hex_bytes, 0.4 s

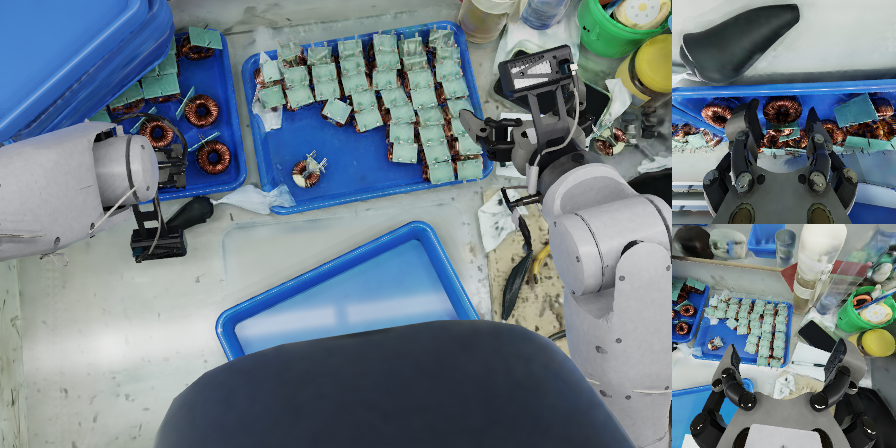R 205 814 299, -23 56 80, 96 -1 28, 121. L -258 1007 264, -3 96 27, -99 1 -12, 59. Camera 1034, 0 98 18, 100 0 0

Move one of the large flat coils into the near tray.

80080080080080080000080780782B7ED80A7F9D8B
